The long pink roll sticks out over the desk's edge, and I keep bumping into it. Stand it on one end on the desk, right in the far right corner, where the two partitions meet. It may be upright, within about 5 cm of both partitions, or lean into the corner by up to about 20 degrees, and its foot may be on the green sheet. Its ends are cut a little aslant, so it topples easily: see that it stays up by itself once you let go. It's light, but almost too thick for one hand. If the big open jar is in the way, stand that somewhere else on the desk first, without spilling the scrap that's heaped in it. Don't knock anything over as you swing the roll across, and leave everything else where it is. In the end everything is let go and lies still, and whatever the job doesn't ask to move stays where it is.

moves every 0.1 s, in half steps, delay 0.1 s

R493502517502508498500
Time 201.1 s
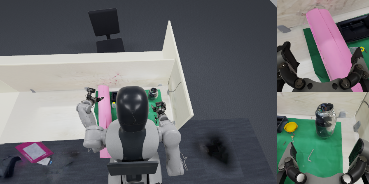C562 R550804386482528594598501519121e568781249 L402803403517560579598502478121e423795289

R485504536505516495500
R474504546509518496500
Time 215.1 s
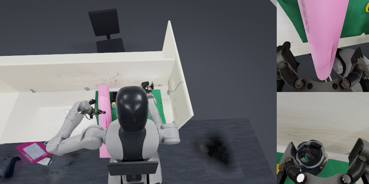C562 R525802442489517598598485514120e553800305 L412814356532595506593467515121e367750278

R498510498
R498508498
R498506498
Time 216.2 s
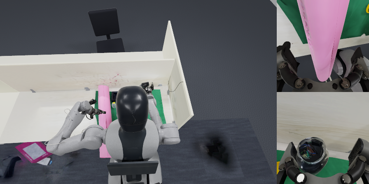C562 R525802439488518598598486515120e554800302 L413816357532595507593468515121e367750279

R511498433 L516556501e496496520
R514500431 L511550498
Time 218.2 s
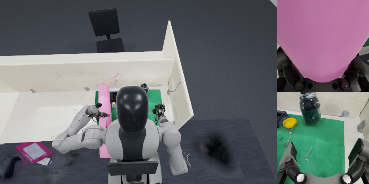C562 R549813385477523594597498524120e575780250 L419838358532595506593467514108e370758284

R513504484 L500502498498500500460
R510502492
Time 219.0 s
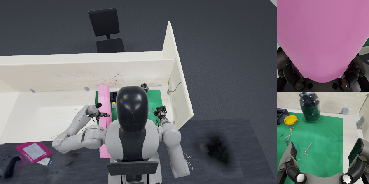C562 R552815381475523594597500525120e577776247 L419838358532595506593467515108e370758284

R507500495
R504500499
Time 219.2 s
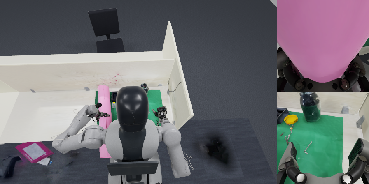C562 R553815380475524594597500526120e577775246 L419838358532595506593467515108e370758284

hold
hold
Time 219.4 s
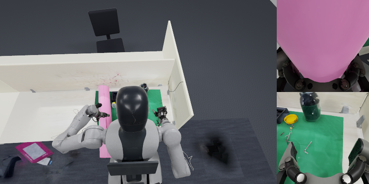C562 R553815380475524594597500526120e577775246 L419838358532595506593467515108e370758284

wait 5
L500500500500500500514
L500500500500500500514
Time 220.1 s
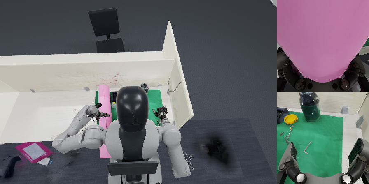C562 R553815380475524594597500526120e578775246 L419838358532595506593467515108e370758284

L500500500500500500512
L499498504
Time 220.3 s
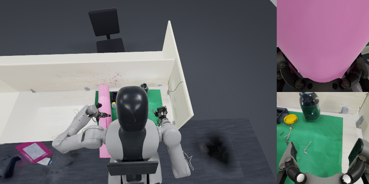C562 R553815380475524594597500526120e578775246 L419839357532595505593467515118e370758284

L499498504
L499498504
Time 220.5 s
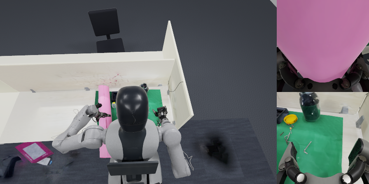C562 R553815380475524594597500526120e578775246 L419839357532595505593467515120e371758284

L499498504
L501502504
L502508502
L502508500
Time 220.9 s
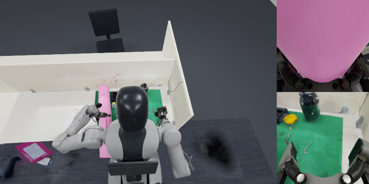C562 R553815380475524594597500526120e578775246 L419839358532595505593467515120e371758284

L500504498
L500502498500500502460
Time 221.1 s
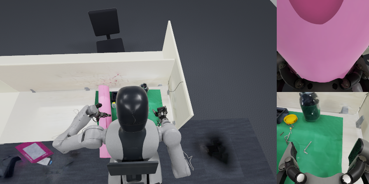C562 R553815380475524594597500526120e578775246 L420839358532594506593467515120e371759284

L500502498500500502460
L500502498500500500460
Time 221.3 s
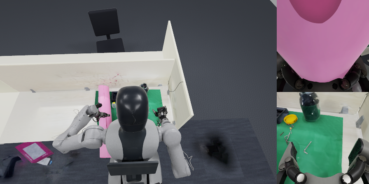C562 R553815380475524594597500526120e578775246 L420839358532595506593468515112e371759284

L500502498500500500460
L500502498500500500460
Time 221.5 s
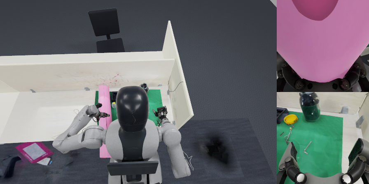C562 R553815380475524594597500526120e578775246 L420839358532595506593468515111e371759284

L500500498500500500460
hold
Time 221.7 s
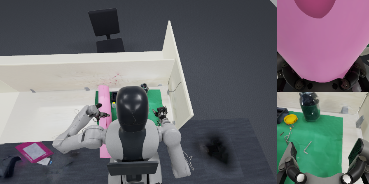C562 R553815380475524594597500526120e578775246 L420839358532595506593468515111e371759284

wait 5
L499490496
L500478492
L487460485502510498490
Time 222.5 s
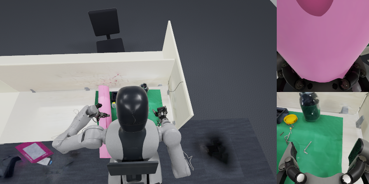C562 R553815380475524594597500526120e578775246 L420838357532595506593468515111e370757284

L474448478507520495490
L457434469509530494490
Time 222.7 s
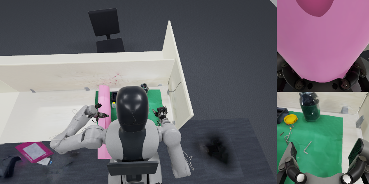C562 R553815380475524594597500526120e578775246 L418834355534594505593466510111e368752282

L453424460510534492490
L471422470509536494490
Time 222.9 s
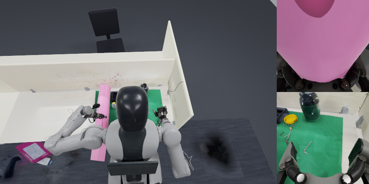C562 R553815380475524594597500526120e578775246 L416829352537593504593463500111e366745280

L494426478511536496490
L534428503515534497490
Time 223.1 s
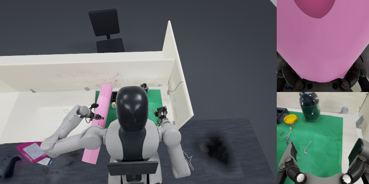C562 R553815380475524594597500526120e578775246 L412819348540591501590460483111e365739276

L565430519517534497490
L587430526519538498490
